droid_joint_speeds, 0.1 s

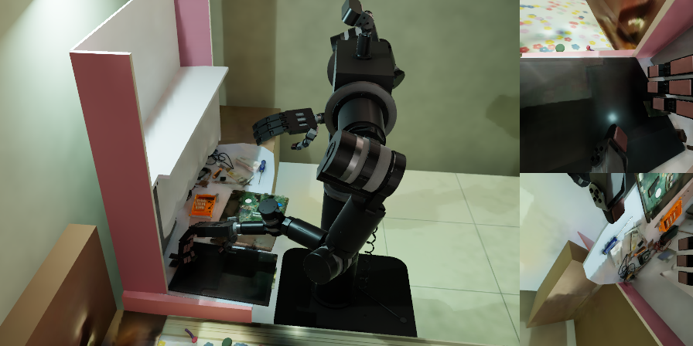R joints 68 -47 -121 -106 -136 31 130, 274 -423 177, 31 67 -67, 94 -34 9, 117, tips -36 86 166, 67 209 226, 63 236 201, 63 256 169. L joints 69 90 126 69 60 -29 132, 491 217 40, 30 -54 -78, -76 -63 15, 89, tips -29 -95 161, 9 -186 190, -4 -212 168, -4 -230 138. Camera 117 1550 1361, 12 -82 -56, -99 -14 0

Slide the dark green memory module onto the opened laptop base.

[0.00, 0.00, 0.00, 0.00, 0.00, 0.00, 0.00, 0.00, 0.000, 0.000, 0.000, 0.000, 0.000, 0.000, 0.000, 0.000, 0.000, 0.000, 0.000, 0.000, 0.00, -0.47, 0.10, 0.30, -0.74, 0.48, 0.44, 0.28, 0.000, 0.000, 0.000, 0.000, 0.000, 0.000, 0.000, 0.000, 0.000, 0.000, 0.000, 0.000]
